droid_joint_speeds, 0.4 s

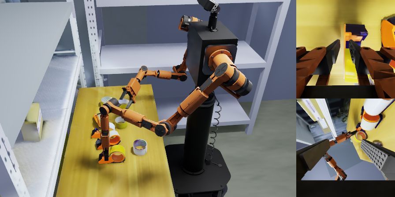R joints 107 -87 -94 -87 69 63 44, 480 -21 226, 46 85 -26, -41 -6 -91, 72. L joints -129 -91 133 -62 -23 90 -37, 596 244 58, 5 0 -100, -1 -100 0, 22. Camera 478 1312 1173, -9 -82 -56, -99 11 0

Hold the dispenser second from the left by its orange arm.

[0.00, 0.00, 0.00, 0.00, 0.00, 0.00, 0.00, 0.00, -0.12, -0.12, -0.02, -0.26, 0.00, 0.35, -0.38, 0.67]
